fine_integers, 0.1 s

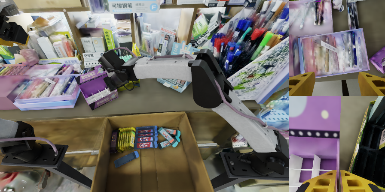R 333 165 74, 55 47 -69, 66 -75 1, 2. L 270 448 308, 48 1 -88, 1 -100 -1, 51. Camera -149 -28 492, 69 5 -72, 5 -100 -2
33347,16507,7415,-24925,-9388,-10711,244,27047,44759,30785,-30312,-95,-7787,5097

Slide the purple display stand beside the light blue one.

32843,16289,7444,-25037,-9214,-10846,68,27049,44760,30802,-30309,-94,-7794,5228
